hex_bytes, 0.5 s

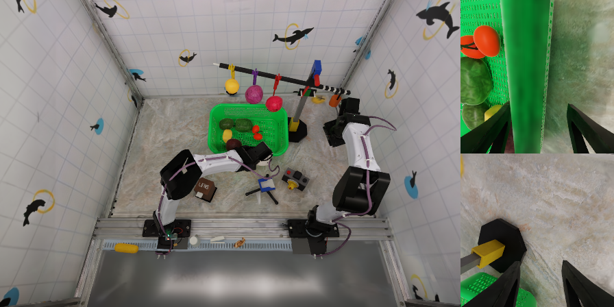R 397 778 521, 11 91 41, 28 36 -89, 37. L 52 879 496, 5 76 65, -1 65 -76, 49. Camera 945, -3 87 50, 100 4 0

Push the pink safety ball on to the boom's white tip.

800800800800800800A008077EB71381F8207F67A8
